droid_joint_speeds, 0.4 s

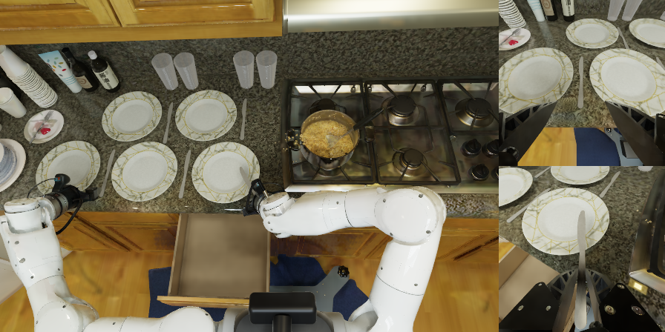R joints 38 -75 -37 -116 159 5 -41, 435 66 71, 50 25 -83, 45 -89 -1, 11. L joints 24 -3 -29 -56 -49 42 -50, 480 655 97, 64 -3 -77, -4 -100 0, 83. Camera 0 6 1144, 46 7 -88, 0 -100 -8

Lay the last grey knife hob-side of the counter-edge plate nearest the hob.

[-0.32, -0.15, 0.15, 0.47, 0.28, -0.25, -0.48, 1.00, 0.00, 0.00, 0.00, 0.00, 0.00, 0.00, 0.00, 0.00]
